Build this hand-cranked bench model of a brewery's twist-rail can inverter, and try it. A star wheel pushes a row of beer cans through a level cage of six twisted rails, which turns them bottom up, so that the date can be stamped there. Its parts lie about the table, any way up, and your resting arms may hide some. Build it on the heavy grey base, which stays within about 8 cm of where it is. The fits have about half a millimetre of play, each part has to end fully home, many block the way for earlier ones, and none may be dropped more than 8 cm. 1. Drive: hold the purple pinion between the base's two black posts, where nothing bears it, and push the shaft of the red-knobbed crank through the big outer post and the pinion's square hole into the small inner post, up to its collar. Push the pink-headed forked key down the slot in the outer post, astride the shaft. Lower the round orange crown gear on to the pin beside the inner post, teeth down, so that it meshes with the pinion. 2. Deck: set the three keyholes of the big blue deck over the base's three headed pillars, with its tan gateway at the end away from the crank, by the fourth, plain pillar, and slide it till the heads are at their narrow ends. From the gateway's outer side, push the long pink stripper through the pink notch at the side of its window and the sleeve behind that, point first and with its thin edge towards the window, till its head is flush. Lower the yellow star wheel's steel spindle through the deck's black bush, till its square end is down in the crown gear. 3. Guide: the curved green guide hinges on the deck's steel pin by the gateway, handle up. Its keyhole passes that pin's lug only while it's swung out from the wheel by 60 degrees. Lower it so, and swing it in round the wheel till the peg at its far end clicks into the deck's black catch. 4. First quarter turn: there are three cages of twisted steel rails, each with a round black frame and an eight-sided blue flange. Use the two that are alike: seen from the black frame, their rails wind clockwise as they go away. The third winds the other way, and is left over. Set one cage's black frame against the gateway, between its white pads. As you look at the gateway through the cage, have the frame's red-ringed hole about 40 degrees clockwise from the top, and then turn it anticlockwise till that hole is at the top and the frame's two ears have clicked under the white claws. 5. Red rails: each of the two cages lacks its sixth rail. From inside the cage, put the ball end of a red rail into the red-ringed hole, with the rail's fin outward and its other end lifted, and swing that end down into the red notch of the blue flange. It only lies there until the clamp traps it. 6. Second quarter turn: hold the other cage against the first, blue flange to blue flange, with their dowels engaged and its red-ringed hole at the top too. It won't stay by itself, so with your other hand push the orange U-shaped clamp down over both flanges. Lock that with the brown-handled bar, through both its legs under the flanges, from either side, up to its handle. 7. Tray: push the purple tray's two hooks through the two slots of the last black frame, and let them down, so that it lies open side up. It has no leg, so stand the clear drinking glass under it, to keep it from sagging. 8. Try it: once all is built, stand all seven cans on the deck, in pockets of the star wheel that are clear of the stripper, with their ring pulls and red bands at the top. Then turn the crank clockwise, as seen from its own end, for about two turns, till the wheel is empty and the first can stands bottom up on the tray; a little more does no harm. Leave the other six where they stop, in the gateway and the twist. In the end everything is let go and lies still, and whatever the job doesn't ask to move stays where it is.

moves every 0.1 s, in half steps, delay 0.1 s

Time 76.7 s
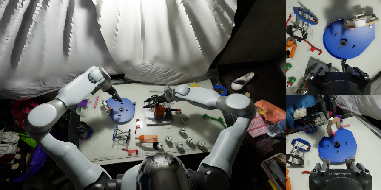C563 R495776366418557501513518597044e614682320 L460766369536593499455519587029e399659294

R466514500503498497500 L448498510497476497500e503468485
R460522502505498496500 L434496511496470498500
R465518498 L441500508497476500500
R466516500503500497500 L447504508497476500500
R463522505505500496500 L442504509496472495500e501480489
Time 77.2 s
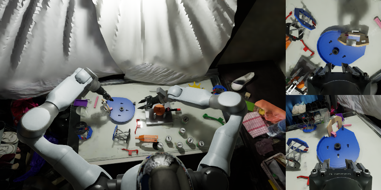C563 R487781366420559502512514598044e606684324 L446766371538592504437523574029e395657289

R463516497 L447506508497476497500e512472495
R467518499503498497500 L440512509496478501500
R464524504505500496500 L440516509495472497500
R466518500 L444518508496476498500
R467518499503500497500 L447524505496478498500e511488507
